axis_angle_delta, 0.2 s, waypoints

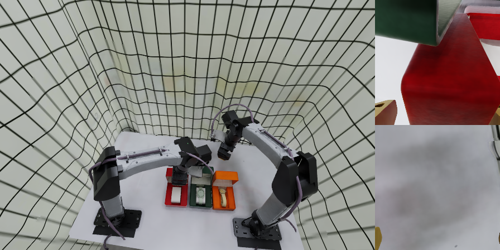R 333 -179 132, 19 8 -98, 91 -38 15, 93. L 178 53 132, 17 19 -97, -98 -4 -18, 66. Camera -110 7 793, 66 3 -75, 6 -100 2

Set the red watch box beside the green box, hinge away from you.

right position: 0.0 0.0 0.0; rotation: -0.41 -0.11 -0.90 0.1; gripper: 9.4
left position: 0.0 -0.1 0.2; rotation: -0.97 -0.24 0.00 0.8; gripper: 6.6
